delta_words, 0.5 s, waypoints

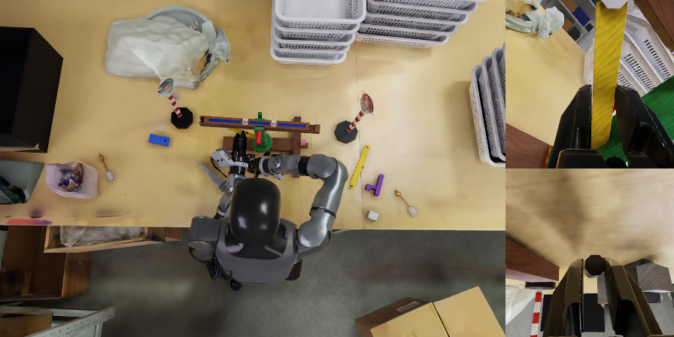R -15 1309 293, -60 79 13, -22 -1 -98, 15. L -38 1184 369, 8 0 100, 68 -73 -6, 18. Camera 1340, 0 98 22, 100 0 0

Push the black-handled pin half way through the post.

R right 14 up 23 near 14 tipnear 8 cw 10 tipleft 12 close 15 L right 0 close 18
